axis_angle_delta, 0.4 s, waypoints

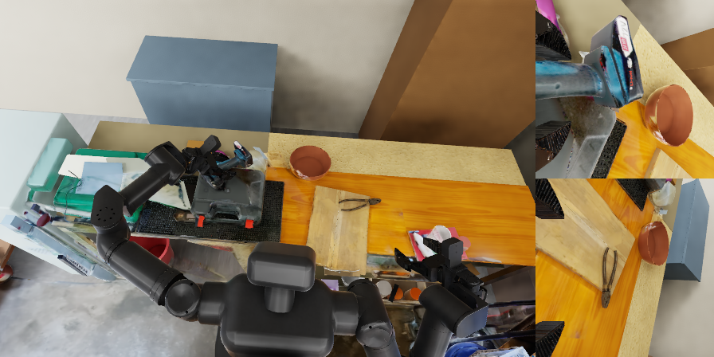R 263 -438 233, 74 32 -59, 39 -92 -1, 105. L 575 217 152, 38 -59 -71, -86 -51 -4, 70. Camera -128 35 1239, 52 2 -85, 7 -100 2

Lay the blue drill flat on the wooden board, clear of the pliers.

left position: -2.3 -15.2 -0.7; rotation: -0.11 -0.15 -0.98 11.2; gripper: 2.9
